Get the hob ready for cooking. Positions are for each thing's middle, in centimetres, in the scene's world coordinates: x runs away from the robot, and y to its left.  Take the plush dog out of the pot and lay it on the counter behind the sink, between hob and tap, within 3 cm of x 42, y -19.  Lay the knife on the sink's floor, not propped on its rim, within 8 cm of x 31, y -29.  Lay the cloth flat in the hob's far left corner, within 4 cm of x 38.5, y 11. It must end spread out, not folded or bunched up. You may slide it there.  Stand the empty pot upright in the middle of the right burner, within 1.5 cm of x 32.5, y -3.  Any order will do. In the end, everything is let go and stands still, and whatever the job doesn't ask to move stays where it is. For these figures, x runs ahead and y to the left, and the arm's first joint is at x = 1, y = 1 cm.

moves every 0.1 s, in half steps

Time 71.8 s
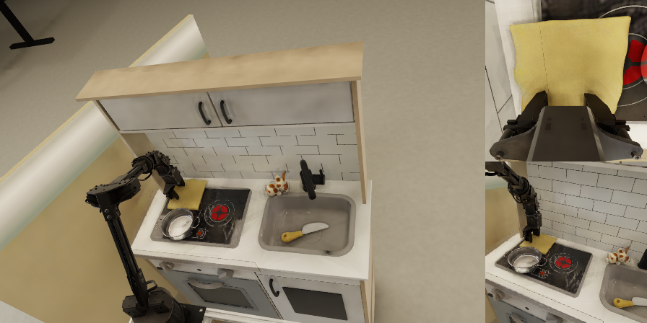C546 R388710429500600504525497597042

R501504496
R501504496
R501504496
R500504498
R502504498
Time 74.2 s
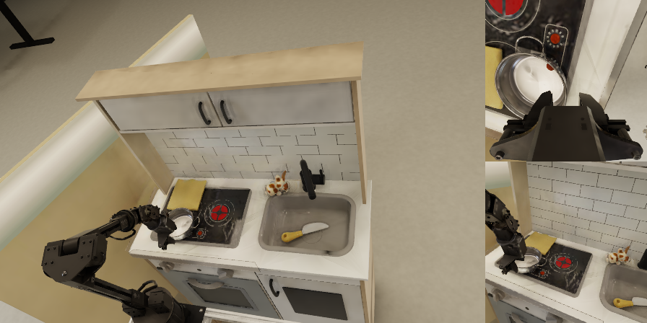C546 R392702384500597522504478597031

R504498501
R504498503
R504498503
hold
hold
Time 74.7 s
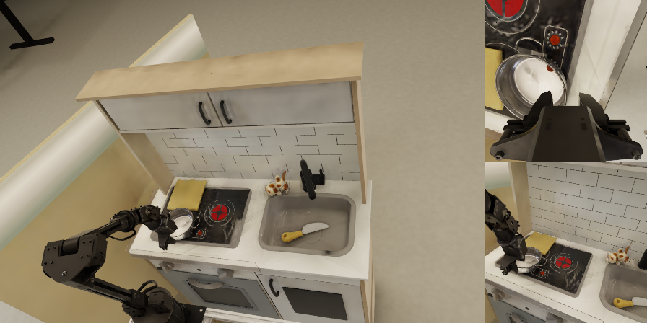C546 R393703384500597523504477597031

hold
hold
R496506501
R494514503500500502500
R493528505
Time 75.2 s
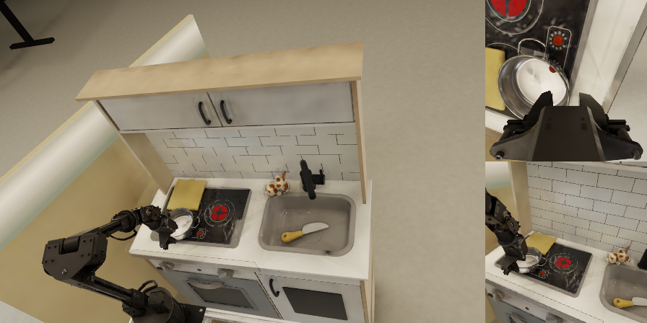C546 R393704386500597525504475597031

R495538505
R498534502
R498526500
R498514500498502502469
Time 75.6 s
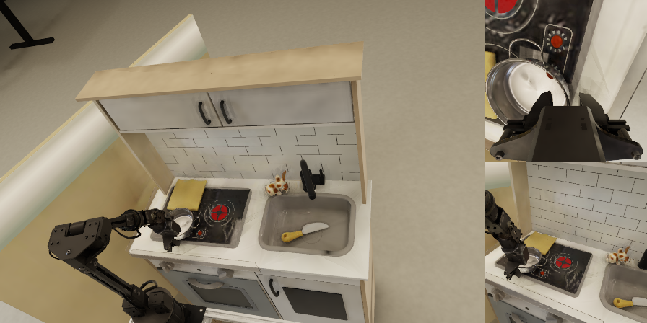C546 R392709387500597524503476597023

R498506498498502500469
R498502498498502500484
R498502498498500502494
R498502498498500502494
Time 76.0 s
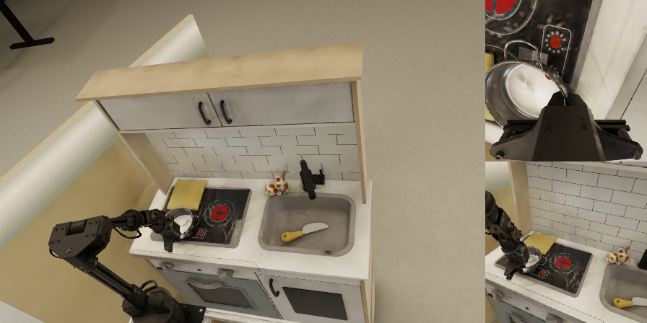C546 R393710387500597524504476597006

R498502498498500500494
R497486504500500500494
R497470510502500500494
R497464510
R497464506
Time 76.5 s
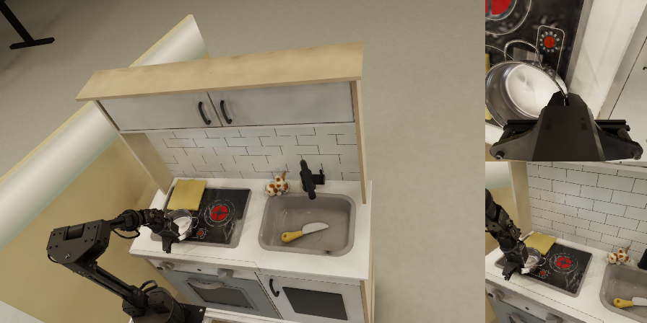C546 R393708385501598520503480598006

R497474510506500501494
R497486510506500503494
R497492510
R499492508
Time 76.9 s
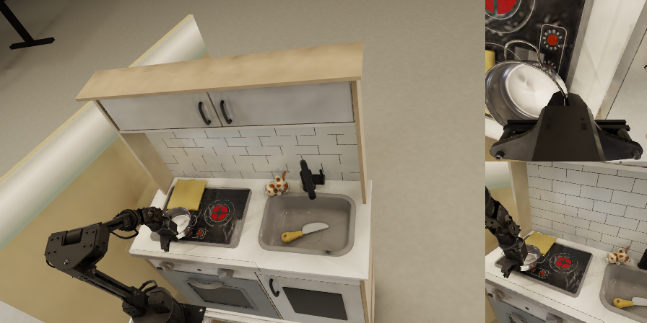C546 R392706385500598521504479598006

R499490510
R499490510
R499492506
R500496502
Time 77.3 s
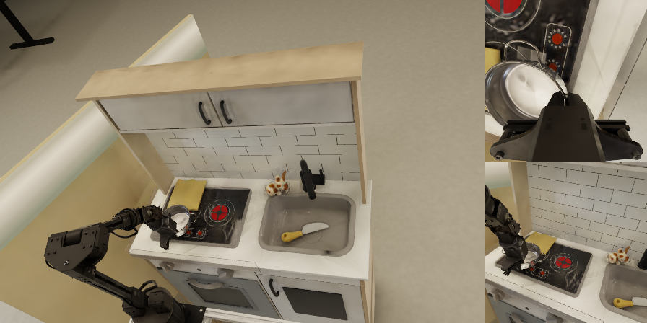C546 R392705386500597523504477597006

hold
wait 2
R514502502
R528504504498502500494
R561504512
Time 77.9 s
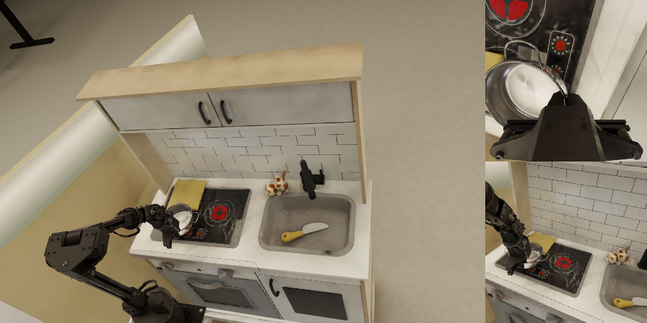C546 R396704387499597524502476597006

R584504518
R602508520498506500494
R608512521498506500494
R593518517498506500494
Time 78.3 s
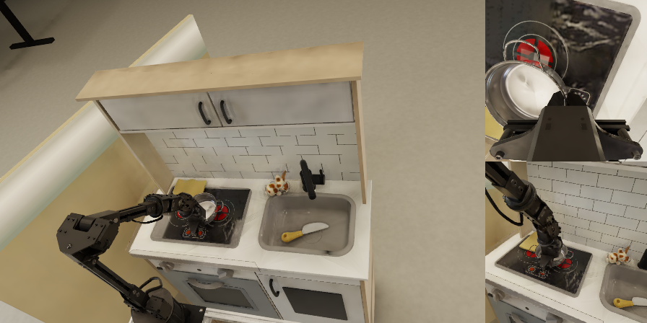C546 R414705392500597524501476597006

R571524512498506500494
R534532501496504501494
R507536491495504503494
R497524490
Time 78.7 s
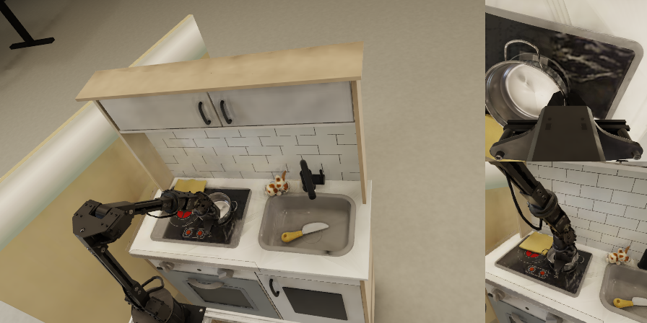C546 R421709393499597523503477597006

R499512492
R501506496
R501506496
R501506496
R501506496
R503506496
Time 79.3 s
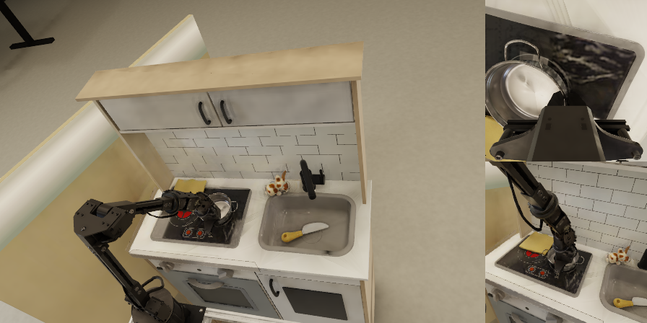C546 R421709393499597523504477597006

R501504496
hold
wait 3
R500500500500500500526
R500500500500500500526
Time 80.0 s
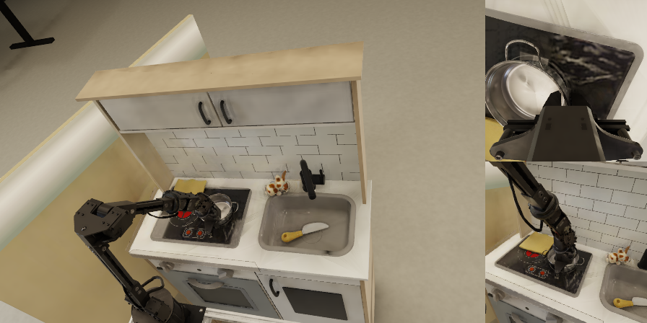C546 R421710393499597523504477597020

R500502500500500500519
R500500500
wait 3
R500488498
R501474496
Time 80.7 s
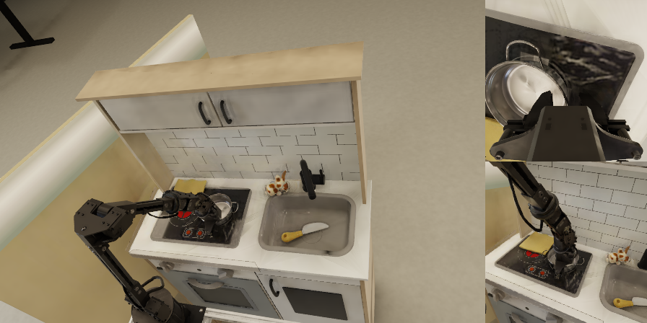C546 R421709393499597523504477597031

R503450494500500498500
R505426495503502496500
R505418493505502497500
R505420491505502497500
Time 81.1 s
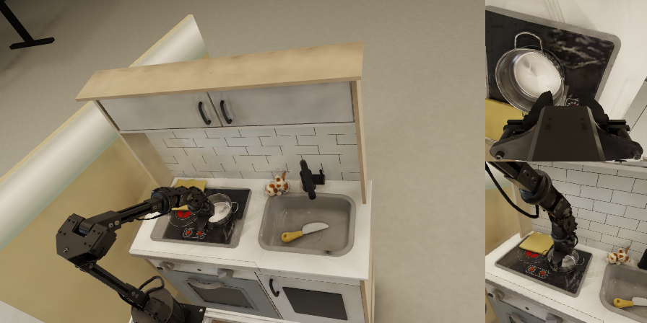C546 R420698389498598521504479598031

R507438495505502497500
R505458497
R504478499
R506488503
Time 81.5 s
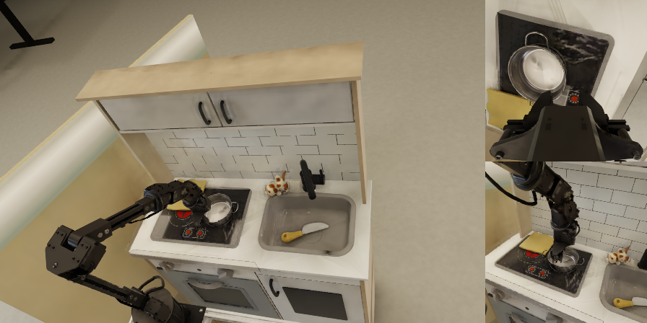C546 R420692388499597523504477597031

R504492501
R504492501
R504492503
R502494502
R502496500
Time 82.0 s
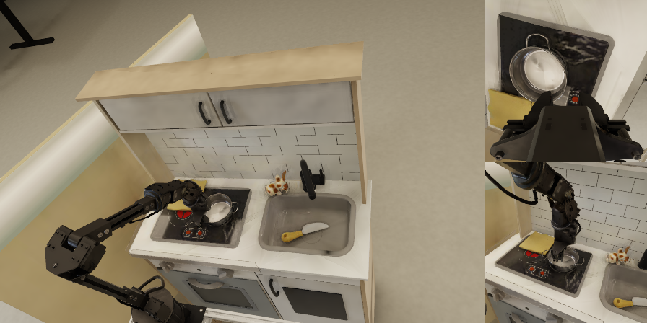C546 R421691389499597523504477597031

hold
hold
hold
hold
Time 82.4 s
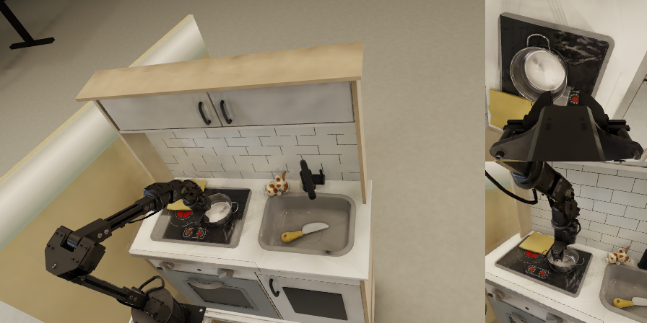C546 R421691389499597523504477597031

hold
hold
hold
hold
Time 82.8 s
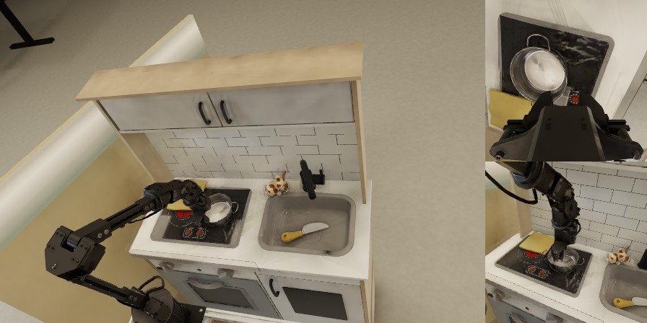C546 R421691389499597523504477597031

hold
hold
hold
hold
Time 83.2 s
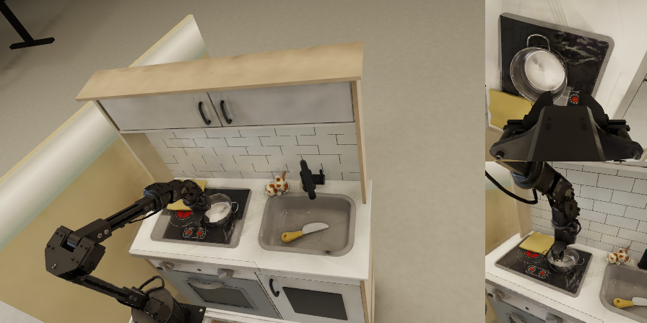C546 R421691389499597523504477597031

done
